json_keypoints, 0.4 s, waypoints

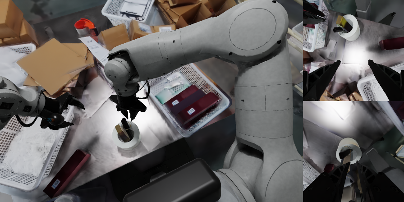R 319 16 196, -31 18 -93, -72 -68 11, 23. L 408 204 219, -6 -35 -93, -42 86 -30, 81. Camera 117 6 808, 36 -16 -92, -41 -91 0
{"right": {"points": [355.9, -5.5, 308.1, 334.2, 30.8, 193.7, 302.9, 1.2, 198.5]}, "left": {"points": [415.3, 246.6, 330.8, 386.5, 248.0, 203.7, 428.6, 160.8, 233.7]}}

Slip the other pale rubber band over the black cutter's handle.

{"right": {"points": [351.3, -9.3, 335.9, 351.5, 47.6, 218.5, 277.5, -22.0, 229.1]}, "left": {"points": [415.3, 246.8, 330.6, 386.3, 248.5, 203.5, 428.7, 160.7, 233.5]}}
